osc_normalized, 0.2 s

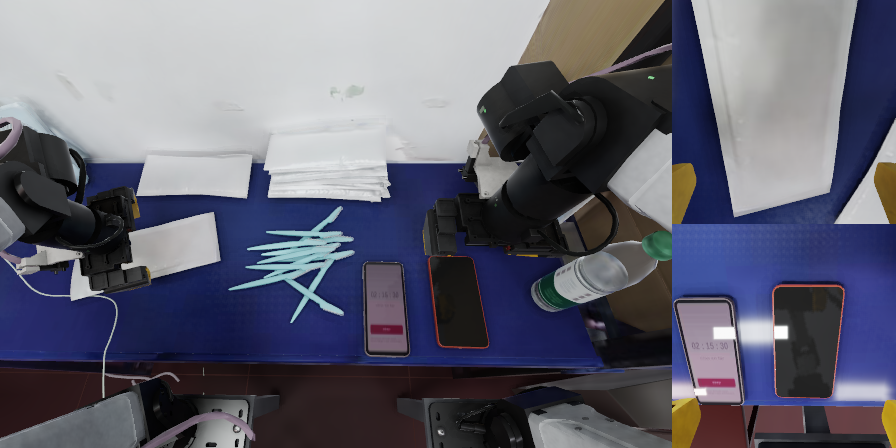R 225 -183 160, 6 0 -100, 0 -100 0, 94. L 257 335 82, 26 8 -96, 92 29 27, 94. Camera 54 2 549, 46 1 -89, 1 -100 -1

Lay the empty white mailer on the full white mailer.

[0.000, 0.000, 0.000, 0.000, 0.000, 0.000, -1.00, -0.005, 0.062, -0.115, 0.000, 0.000, 0.000, -1.00]
